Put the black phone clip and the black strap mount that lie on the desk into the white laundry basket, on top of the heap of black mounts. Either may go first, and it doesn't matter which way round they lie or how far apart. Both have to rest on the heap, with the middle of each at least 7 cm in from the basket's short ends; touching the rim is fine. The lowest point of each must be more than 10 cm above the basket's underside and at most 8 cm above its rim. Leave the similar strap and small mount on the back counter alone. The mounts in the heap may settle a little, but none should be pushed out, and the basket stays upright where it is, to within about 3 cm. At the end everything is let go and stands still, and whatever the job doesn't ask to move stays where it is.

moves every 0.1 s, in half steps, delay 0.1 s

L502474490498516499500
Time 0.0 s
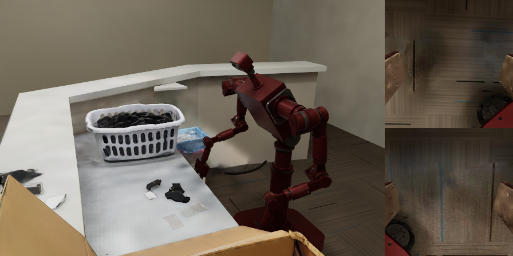C520 R507807794471595490465499594074e590712828 L578806601470595489463499593074e665712627 E500544

R496496499 L509450482499532497500
R496496499 L512424468500548496500
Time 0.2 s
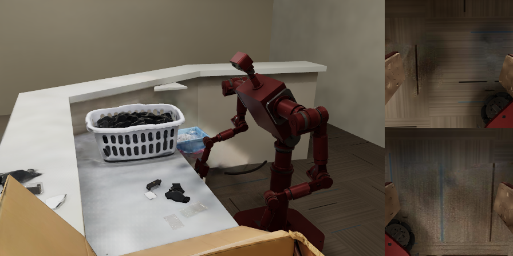C520 R507807795471595490465499594074e590712828 L577802599469594490472500596074e666711623 E500544

L514406463498560495500
L512400462498562495500
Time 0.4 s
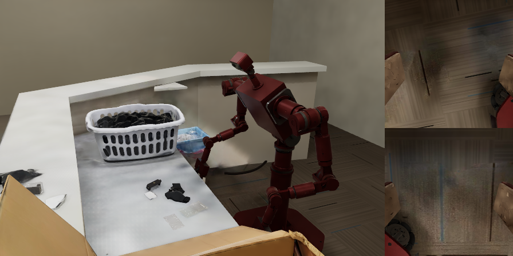C520 R507807795471595490465499594074e590712828 L578792596469595496493502600074e669708612 E500544

L512400456498560495500
L512398456497562497500
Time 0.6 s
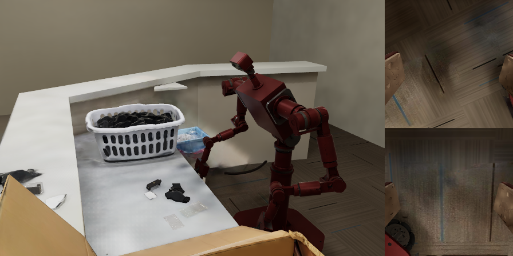C520 R507807795471595490465499594074e590712828 L579781592470596502517503599074e671703599 E500544

L511398453495562496500
L512400457496560494500
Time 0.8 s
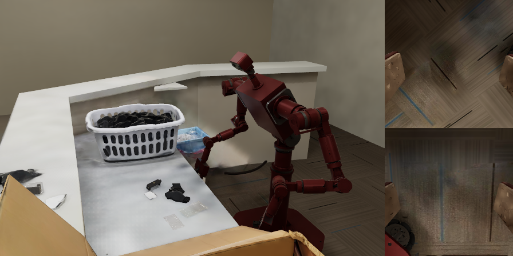C520 R507807794471595490465499594074e590712828 L580770587473596507540504591074e671696586 E500544

L511396455498562495500
L509398454498562495500
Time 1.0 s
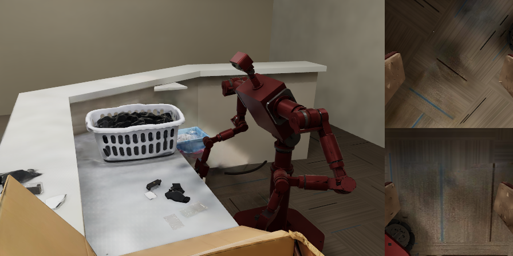C520 R507806794471595490465499594074e590712828 L581759583477597512562505579074e669689576 E500544

L505402453497560497500
L496406447497560497500
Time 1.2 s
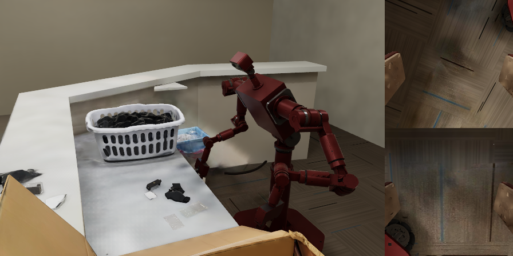C520 R507806794471595490465499594074e590712828 L582748578482597516579505561074e666682567 E500544

L487408438495560496500
L474414426497560497500
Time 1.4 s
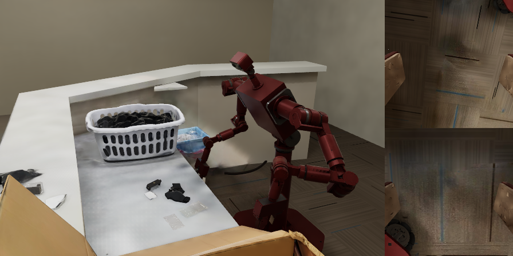C520 R507806794471595490465499594074e590712828 L582738572488598517591505540074e661676561 E500544

L464422420497560497500
L461428423497556497500
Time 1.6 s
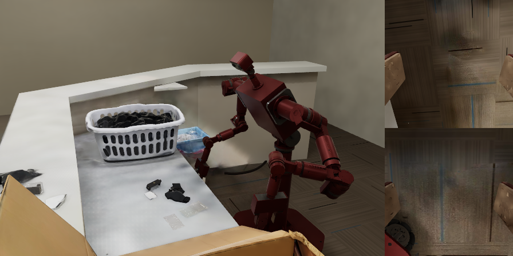C520 R507806794471595490465499594074e590712828 L579729563494598517599503517074e653673557 E500544

L459434427499552497500
L467452445499538497500
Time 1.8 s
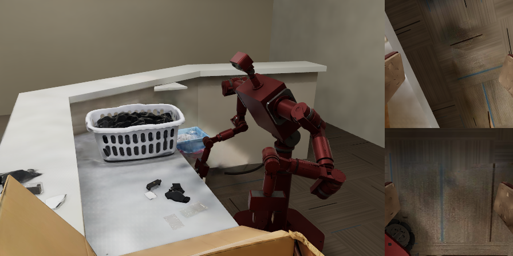C520 R507806794471595490465499594074e590712828 L576722554499599517600502495074e643670554 E500544

L475466463499526497500
L489484483500512500500
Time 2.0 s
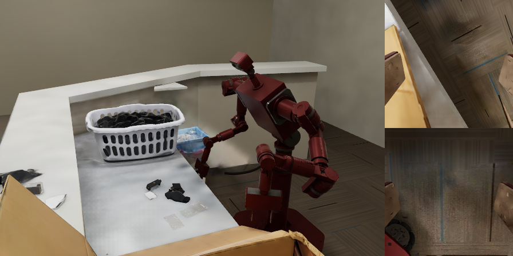C520 R507806794471595490465499594074e590712828 L572717549502599516598501482074e636668553 E500544

L497496497
hold
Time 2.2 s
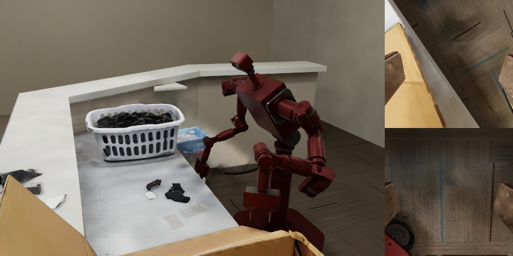C520 R507806795471595490466499594074e590712828 L571715548503599515598501478074e634667553 E500544

L501504503
L501504503
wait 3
B503496494
B507492488
B509489483
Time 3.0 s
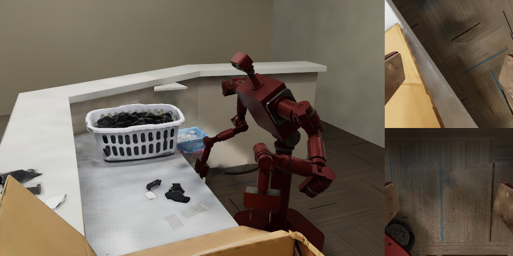C520 R507806795471595490466499594074e590712829 L571715548503599516598500478074e633667553 E500544

B512486481
B512485480
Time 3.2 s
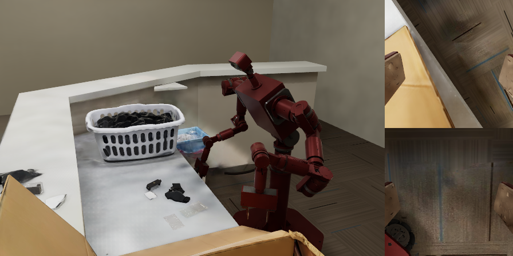C520 R506806797471595491467499594074e590712830 L567715550503599516597500477074e630667554 E500544

B513485479
B513485480
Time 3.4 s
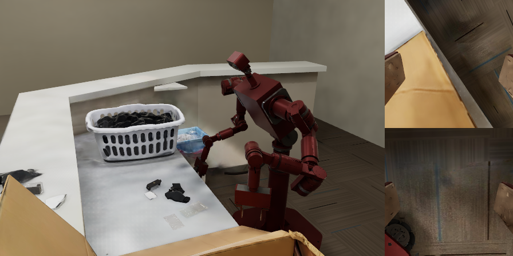C520 R505806801471595491469499595074e590712832 L562715553504599515597500475074e624667555 E500544

B513485480
B512485480
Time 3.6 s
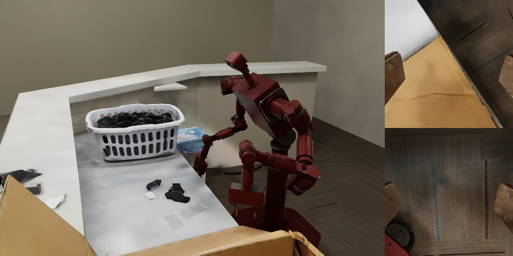C520 R504806805470595492471499596074e589712835 L556715555504599515596500473074e619667557 E500544

B512485479
B512485480
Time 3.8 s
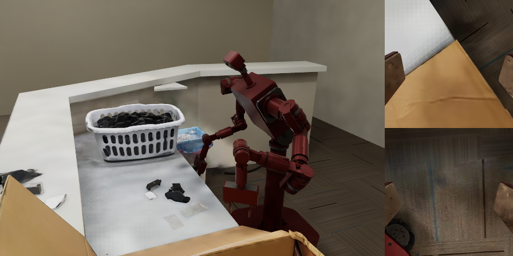C520 R504806809470595493472499596074e589712837 L550715558504599515596500472074e613667559 E500544

B512486480
B512486480
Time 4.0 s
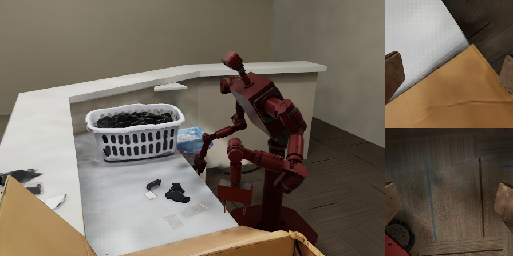C520 R503806813470595493474499597074e589712839 L545715562505599515595500470074e608667561 E500544

B512486480
B512485479
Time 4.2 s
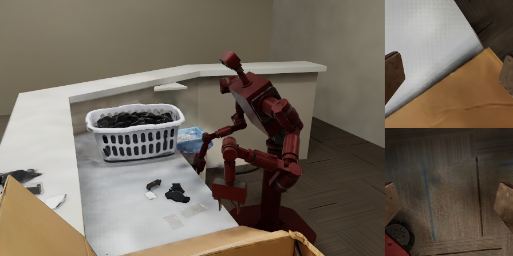C520 R503806817470595494476499597074e589712841 L540715565505599515595500468074e602667562 E500544

B513485479
B513485480
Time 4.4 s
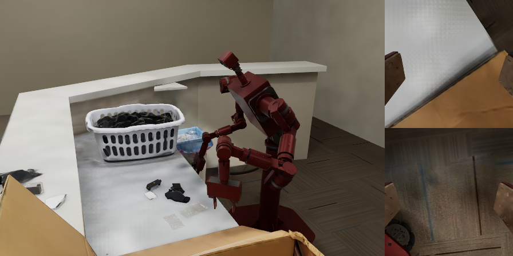C520 R502806821470595494478499598074e589712844 L534715568505599515594500466074e597667564 E500544

B513485479
B513485480
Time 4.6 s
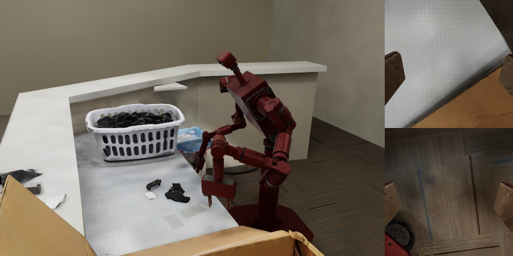C520 R502806826470595495480499598074e589712846 L528715572506599515593500464074e590667567 E500544

B512485480
B512485480
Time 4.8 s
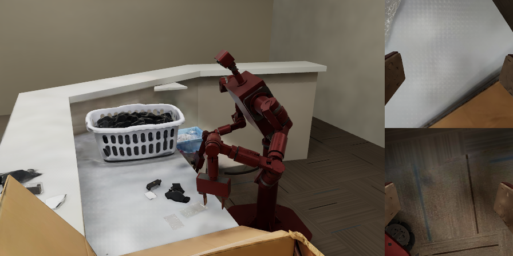C520 R502806829470595495482499598074e589712848 L524715575506599515593500462074e586667569 E500544

B512486480
B512486479
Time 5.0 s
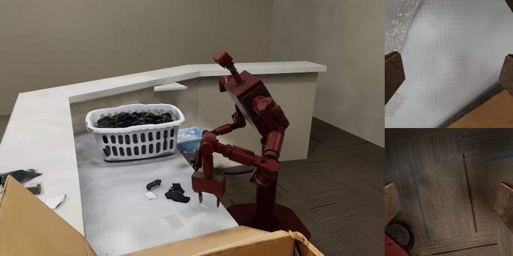C520 R501806833470595496484499599074e590712850 L519715578506599515592500461074e581667571 E500544

B513486479
B513485479
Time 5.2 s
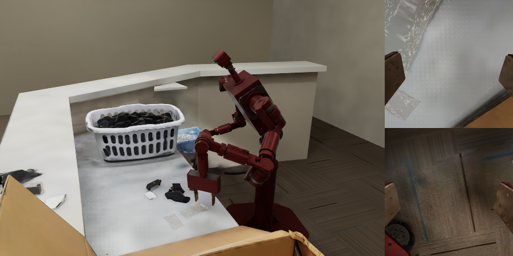C520 R501806838469595497486499599074e590712853 L512715583506599515591500458074e575667574 E500544

B513485480
B513485480
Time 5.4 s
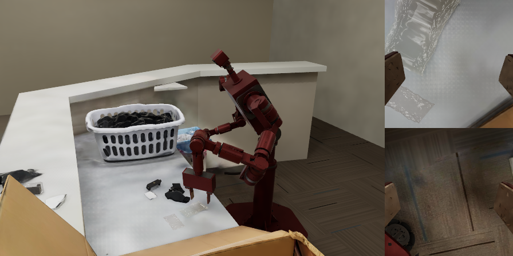C520 R501806841469595497488499599074e590712855 L508715586507599514590500457074e571667576 E500544

B512485480
B512486480
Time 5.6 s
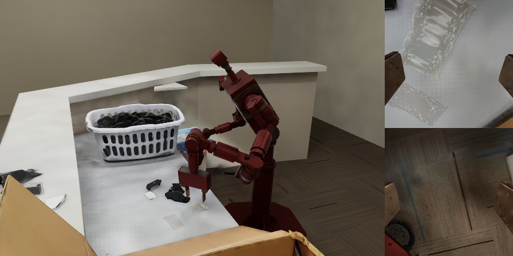C520 R501806845469595498490499599074e590712857 L504715590507599514589500455074e565667579 E500544

B512486480
B512486480
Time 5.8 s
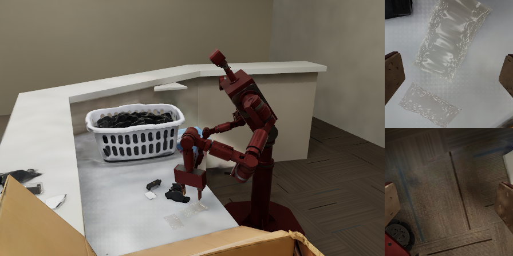C520 R501806849469595498492499600074e591712859 L499715594507599514589500454074e560667582 E500544

B513486480
B513485479
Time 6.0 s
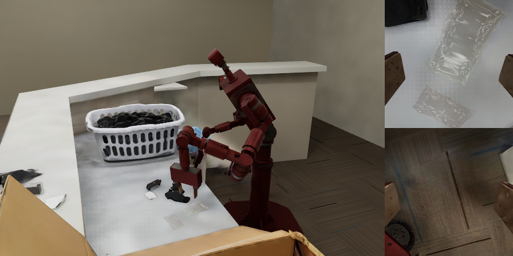C520 R502806853469595499493499600074e591712861 L494715598507599514588500452074e556667585 E500544

B513485479
B513485480
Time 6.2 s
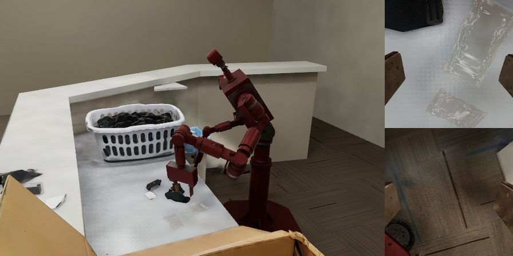C520 R502806857469595500495499600074e591712864 L489715602508599514587500450074e551667587 E500544

B512485480
B512486480
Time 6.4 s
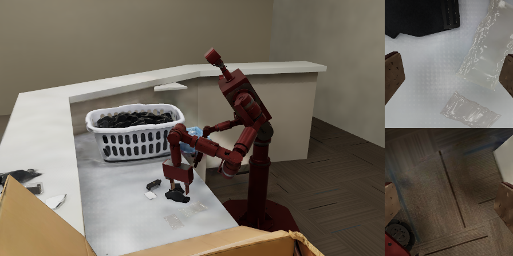C520 R502806861469595500497499600074e592712866 L485715606508599514586500448074e545667591 E500544

B512486480
B513486480
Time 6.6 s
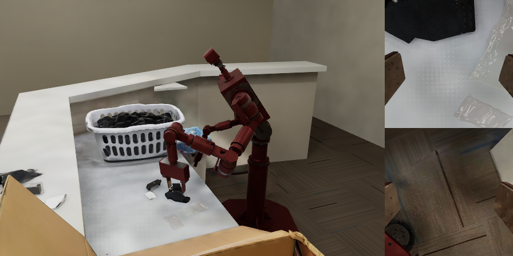C520 R503806864469595501499499600074e592712868 L480715610508599514585500447074e541667594 E500544

B513486479
B513485479
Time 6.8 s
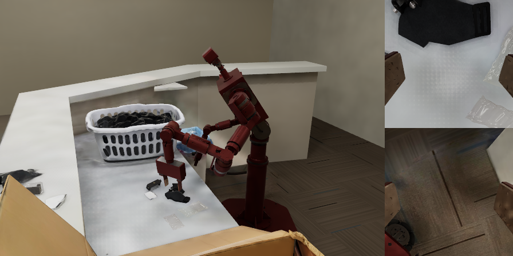C520 R503806868469595501501499600074e593712870 L476715615509599513584500445074e536667597 E500544

B513485479
B512485480
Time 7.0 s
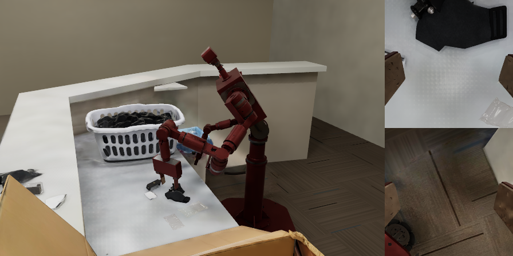C520 R504806872469595502503499600074e593712872 L471715619509599513583500444074e531667600 E500544

B512486480
B512486480
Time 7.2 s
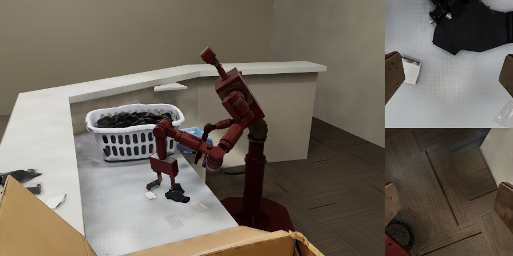C520 R504806876469595503505499600074e594712875 L467715624509599513581500442074e526667604 E500544

B513486480
B513486480
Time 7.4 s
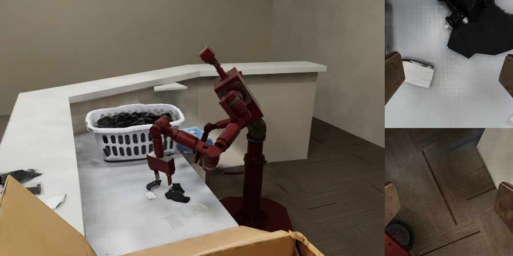C520 R505806880469595503507499600074e595712877 L463715629509599513580500440074e522667607 E500544

B513486480
B513486480
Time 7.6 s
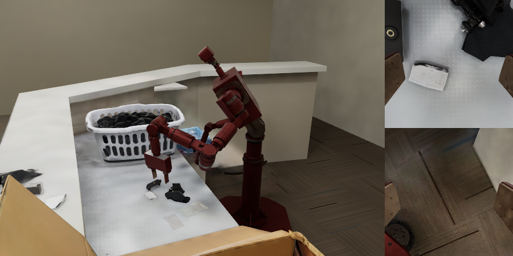C520 R506806885470595504509499600074e596712879 L458715634510599513579500438074e516667612 E500544

B512486479
B512486480
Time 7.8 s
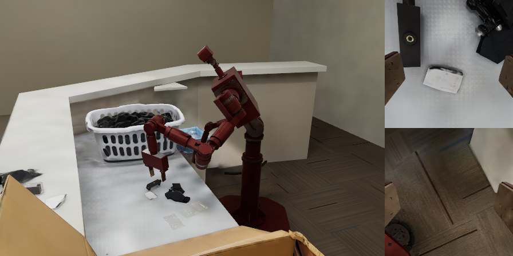C520 R507806889470595505511499599074e596712882 L454715639510599513578500437074e512667615 E500544

B512485480
B510489485
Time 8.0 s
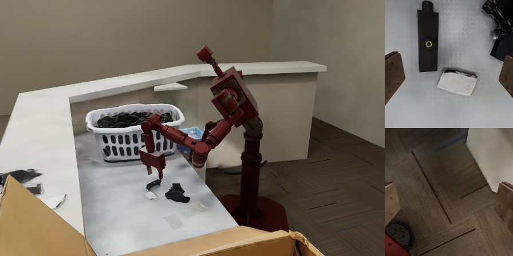C520 R508806892470595505513499599074e597712883 L451715643510599512577500436074e509667618 E500544

B507493491
hold
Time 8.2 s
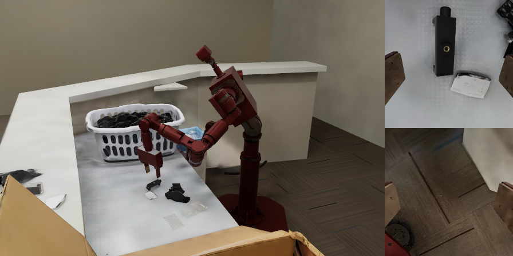C520 R509806895470595505515499599074e598712885 L448715647510599512576500435074e505667621 E500544

hold
hold
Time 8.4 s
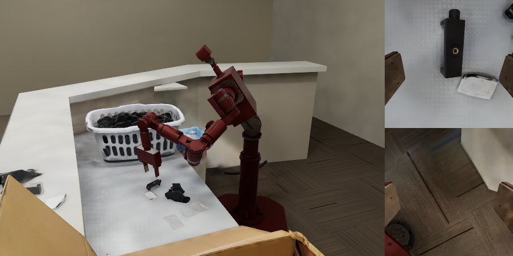C520 R509806896470595506515499599074e598712885 L446715649510599512575500434074e504667623 E500544

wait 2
L503526508500502498500
L507552517
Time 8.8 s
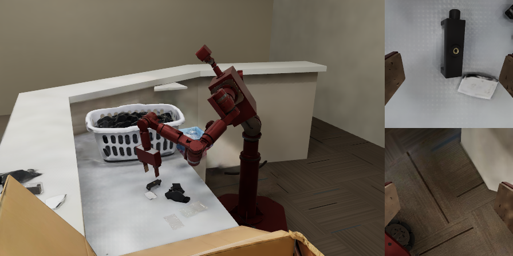C520 R509806896470595506515499599074e598712885 L446716650511599512575500434074e504668623 E500544

L506562515
L506564511
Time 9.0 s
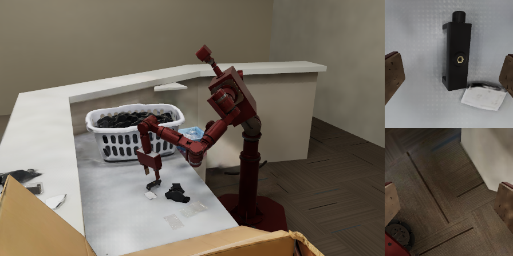C520 R509806896470595506515499599074e598712885 L447722651511599513575500434074e505670624 E500544

L505554507
L502544502
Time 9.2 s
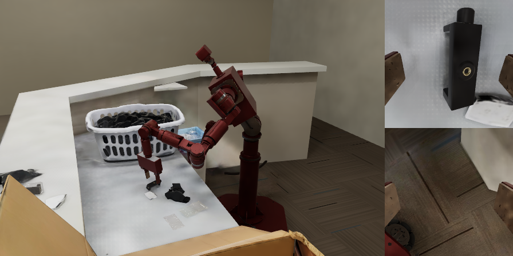C520 R509806896470595506515499599074e598712885 L447729653511599513575500434074e506672625 E500544

L500530500
L502522500
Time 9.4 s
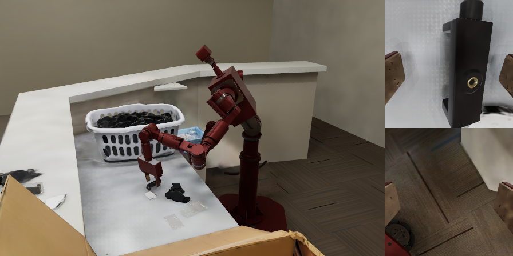C520 R509806896470595506515499599074e598712885 L447733653511599513575500434074e507673625 E500544

L502510500500500500460
L500504500500500500460
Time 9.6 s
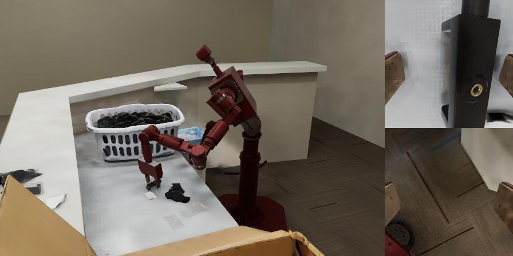C520 R509806896470595506515499599074e598712885 L447735653511599513575500434050e507674625 E500544

L500500500500500500460
L500500500500500500462
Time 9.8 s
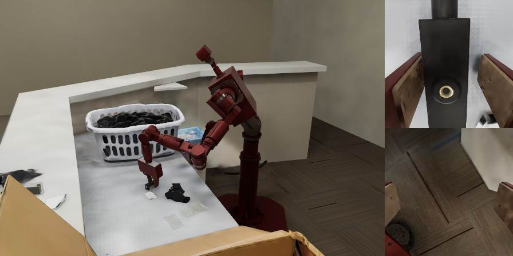C520 R509806896470595506515499599074e598712885 L447735653511599513575500434032e507674625 E500544

L500500500500500500476
L500500498500500500476
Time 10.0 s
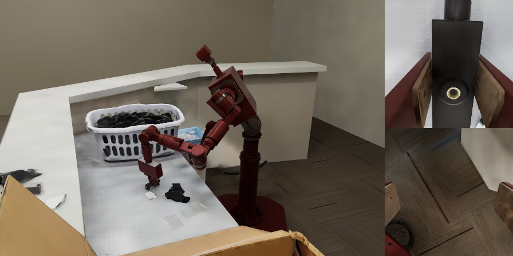C520 R509806896470595506515499599074e598712885 L447735653511599513575500434026e507674625 E500544

L500500500500500500476
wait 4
L500468500
L500436500
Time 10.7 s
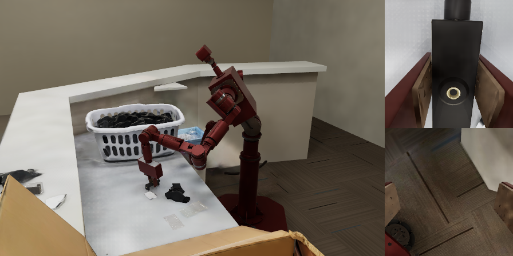C520 R509806896470595506515499599074e598712885 L447734653511599512575500433026e507674625 E500544

L496404515500494500490
L494384529502486500490
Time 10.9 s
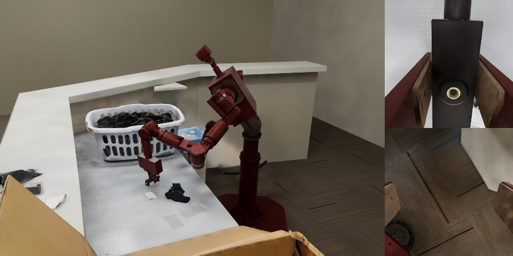C520 R509806896470595506515499599074e598712885 L447726653512599512575499434026e505672625 E500544

L489386548504470499490
L487390565504456499490
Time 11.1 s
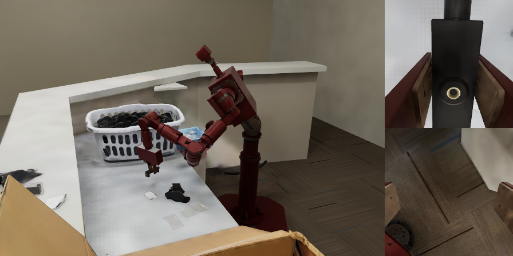C520 R509806896470595506515499599074e598712885 L447713657511598514581499442026e501670626 E500544

L486394573504454501490
L485396575504456501490
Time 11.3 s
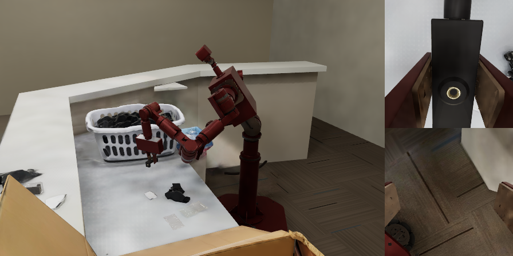C520 R509806896470595506515499599074e598712885 L446702664508598517591500458025e495668629 E500544

L485396577504456501490
L487400577504456501490
